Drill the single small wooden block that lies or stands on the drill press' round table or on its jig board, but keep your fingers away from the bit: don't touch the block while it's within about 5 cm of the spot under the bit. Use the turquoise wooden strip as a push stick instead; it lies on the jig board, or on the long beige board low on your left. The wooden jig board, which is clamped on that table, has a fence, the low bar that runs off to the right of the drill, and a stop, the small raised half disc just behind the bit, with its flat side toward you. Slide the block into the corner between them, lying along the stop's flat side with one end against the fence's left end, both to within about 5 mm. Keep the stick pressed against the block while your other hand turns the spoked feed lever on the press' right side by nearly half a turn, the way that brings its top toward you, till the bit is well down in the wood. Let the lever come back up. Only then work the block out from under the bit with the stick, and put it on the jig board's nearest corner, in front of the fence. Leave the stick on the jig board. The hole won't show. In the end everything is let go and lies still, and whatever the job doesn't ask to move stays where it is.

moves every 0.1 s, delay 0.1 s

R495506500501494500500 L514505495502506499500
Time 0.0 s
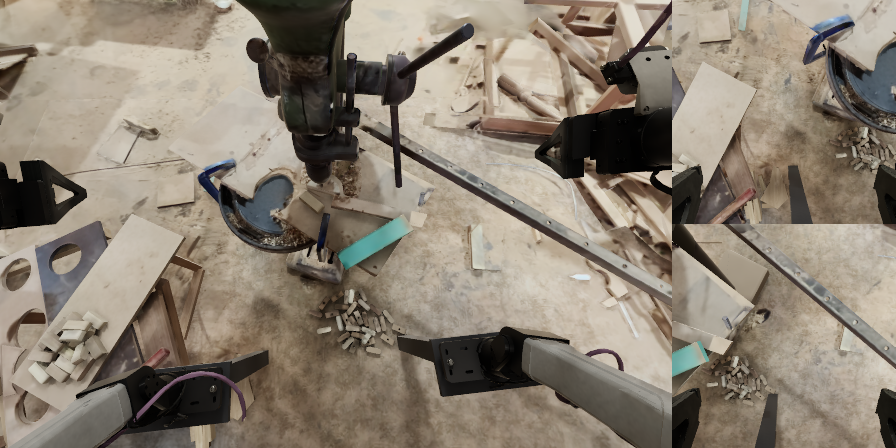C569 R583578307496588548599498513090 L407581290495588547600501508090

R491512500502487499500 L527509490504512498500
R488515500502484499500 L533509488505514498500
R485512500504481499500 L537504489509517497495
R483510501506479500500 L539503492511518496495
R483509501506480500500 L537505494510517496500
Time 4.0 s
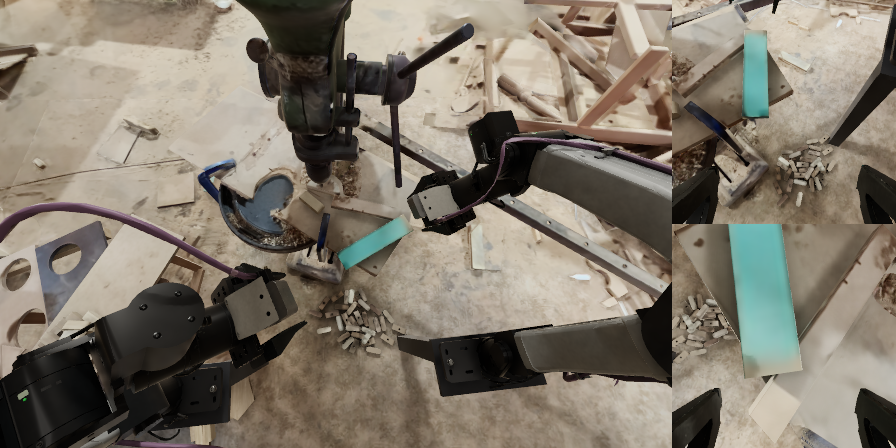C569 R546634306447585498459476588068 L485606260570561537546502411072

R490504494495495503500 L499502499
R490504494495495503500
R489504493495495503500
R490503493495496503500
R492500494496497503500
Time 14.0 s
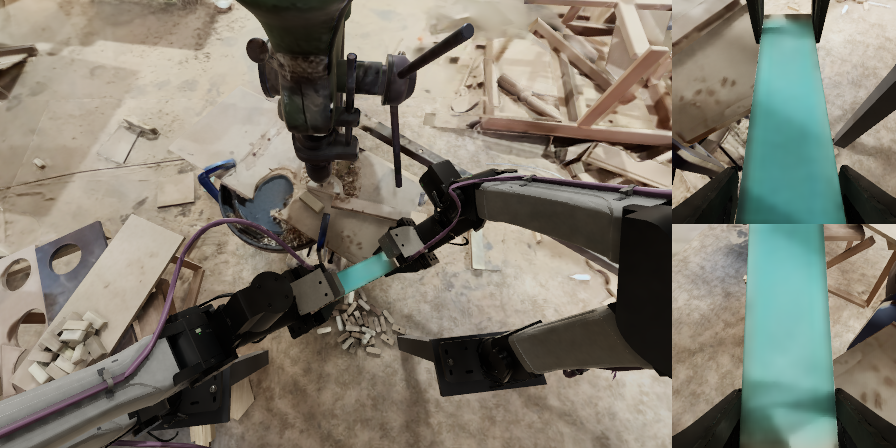C569 R526638280429561464454499589043 L499633268569563536546501411048

L501499500500500500491
L501499500500500500491
L501499500500500500491
hold
hold
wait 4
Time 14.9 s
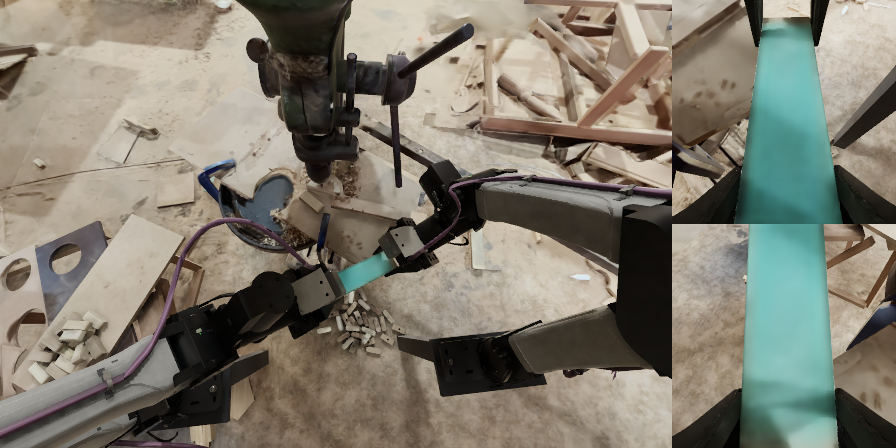C569 R526638280429561464454498589043 L500633268568563536546501411043

R500500500500500500526
R500500500500500500526
R501500500500500500517
hold
hold
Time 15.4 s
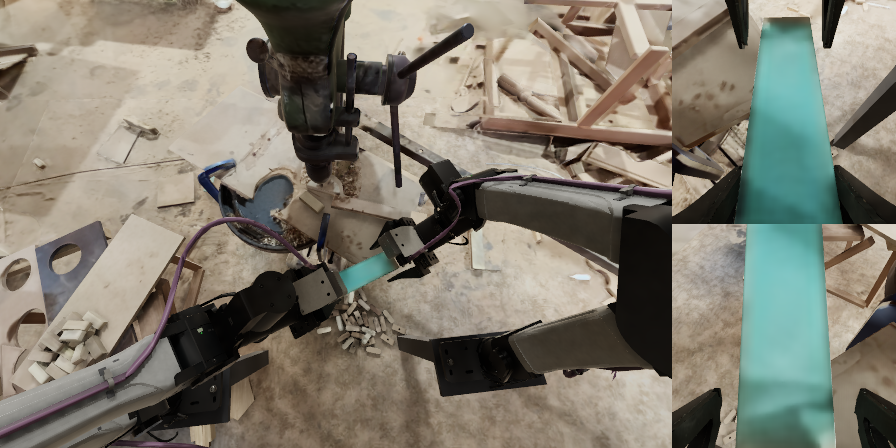C569 R526638280429561464454498589068 L500633268569563536546501411043

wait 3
R505492502504503501500
R510483505508505502500
R516471508513509504500
R521464510515511505500
R517474505511509504500
R511482502502507503500 L486497507499496501490
R507488500495507502500 L473494515498493503490
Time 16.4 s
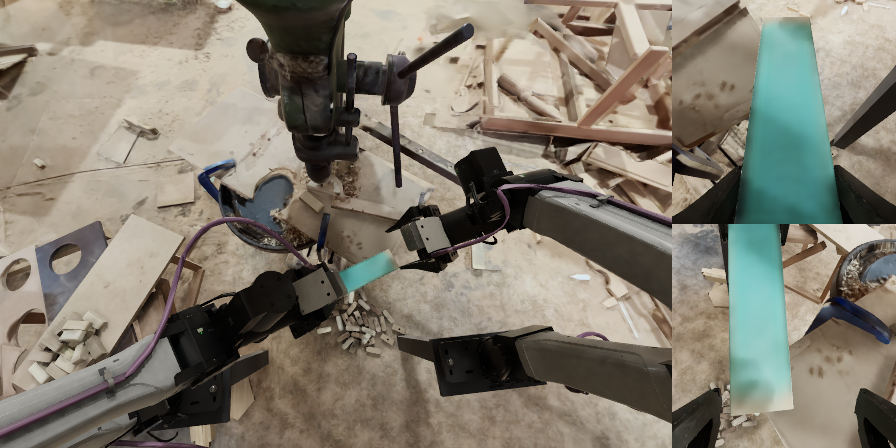C569 R531627285423561484465480591068 L500632268569563536546501411043

R506486503491508502500 L462493520497490505490
R504487504494507502500 L470500513496493506490
R502484507492508503500 L471503508494495507490
R501485506489509503500 L469502510494495508490
R501483509486510503500 L462495517494493507490
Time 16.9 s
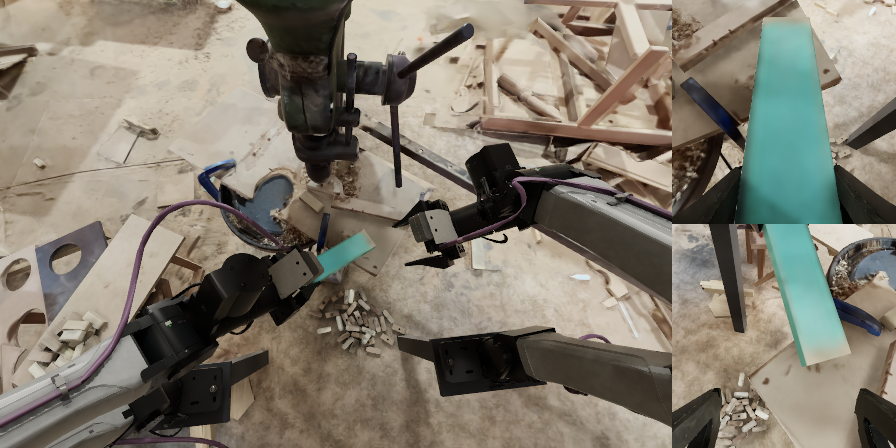C569 R533623286421559485472487595068 L489630275561566544558501418043

R501487507488508502500 L474492512496496505490
R501489505486508502500 L475493510496496505490
R501489505485509502500 L472495509494496506490
R501486507483510502500 L465493514494494507490
R501489506487508502500 L474494510496496506490
